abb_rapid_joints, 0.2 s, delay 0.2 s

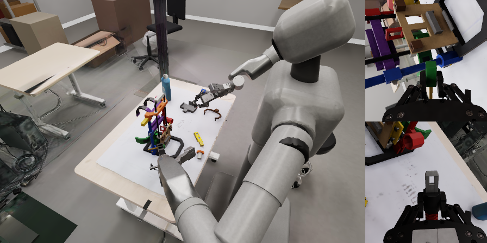R joints 63 83 -107 -118 31 -5 -12, 411 -198 155, 73 54 -42, 68 -52 51, 22. L joints -39 66 75 -105 30 -7 -4, 441 138 122, 58 -67 -47, -34 33 -88, 14. Camera 95 614 844, 32 -65 -69, -90 -44 0
T_ROB_R: MoveAbsJ [62.7,82.7,-106.9,-118.0,31.4,-5.4,-12.3], vmax, fine, tool0;
T_ROB_R: g_MoveTo 21.7;
T_ROB_L: MoveAbsJ [-39.2,66.4,74.8,-105.3,29.8,-7.2,-4.4], vmax, fine, tool0;
T_ROB_L: g_MoveTo 13.7;

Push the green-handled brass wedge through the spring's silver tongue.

T_ROB_R: MoveAbsJ [51.2,75.6,-98.7,-122.5,35.1,-1.4,-26.7], vmax, fine, tool0;
T_ROB_R: g_MoveTo 0.0;
T_ROB_L: MoveAbsJ [-39.2,66.4,74.6,-105.3,29.9,-7.2,-4.3], vmax, fine, tool0;
T_ROB_L: g_MoveTo 0.0;
